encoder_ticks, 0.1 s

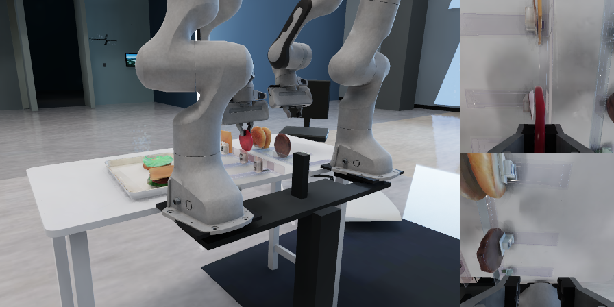R joints 5 -13 -6 -161 1 124 48, 275 -300 159, -42 4 -91, -7 -100 -1, 34. L joints -29 11 -21 -144 -6 150 4, 272 -53 115, -15 -2 -99, -7 -100 3, 9. Camera -683 689 349, 79 -56 -25, -58 -82 0
2105,1902,1983,213,2059,3460,2589,34,1713,2177,1806,406,1977,3758,2097,9

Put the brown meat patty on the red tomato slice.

2105,1902,1983,213,2059,3460,2589,34,1738,2089,1795,380,1902,3712,2170,6
